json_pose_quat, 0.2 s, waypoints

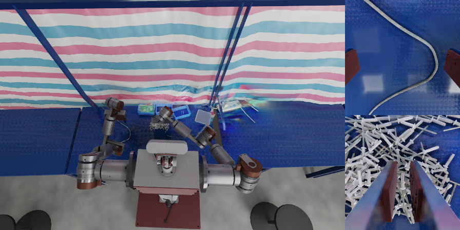R 514 82 39, 39 2 -92, 3 -100 -1, 11. L 460 422 107, -2 0 -100, -1 -100 0, 84. Camera -176 -26 1421, 48 1 -88, 4 -100 1
{"right": {"position": [0.514, 0.082, 0.039], "rotation": [0.008, -0.980, -0.013, -0.197], "gripper": 0.011}, "left": {"position": [0.460, 0.422, 0.107], "rotation": [0.002, -1.000, 0.003, 0.011], "gripper": 0.084}}

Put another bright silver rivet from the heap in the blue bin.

{"right": {"position": [0.513, 0.082, 0.036], "rotation": [0.006, -0.980, -0.022, -0.197], "gripper": 0.010}}
